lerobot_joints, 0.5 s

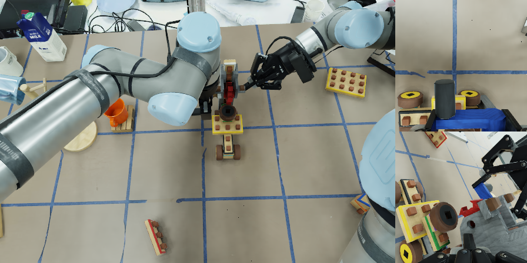R joints 80 -58 81 -73 -41 165, 599 -136 182, -30 82 -48, 40 57 72, 0. L joints -115 -114 -88 -60 92 244, 556 -19 171, 13 -2 -99, 99 2 13, 72. Camera 177 -20 802, 42 4 -91, -2 -100 -5
{"right_j1.pos": 79.9, "right_j2.pos": -58.0, "right_j3.pos": 81.1, "right_j4.pos": -73.0, "right_j5.pos": -40.5, "right_j6.pos": 165.2, "right_grip.pos": 0, "left_j1.pos": -114.7, "left_j2.pos": -113.8, "left_j3.pos": -88.2, "left_j4.pos": -59.9, "left_j5.pos": 92.0, "left_j6.pos": 244.4, "left_grip.pos": 83}

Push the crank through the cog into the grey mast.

{"right_j1.pos": 80.5, "right_j2.pos": -58.7, "right_j3.pos": 82.4, "right_j4.pos": -75.2, "right_j5.pos": -40.0, "right_j6.pos": 167.3, "right_grip.pos": 0, "left_j1.pos": -114.7, "left_j2.pos": -113.8, "left_j3.pos": -88.2, "left_j4.pos": -59.9, "left_j5.pos": 92.0, "left_j6.pos": 244.4, "left_grip.pos": 37}
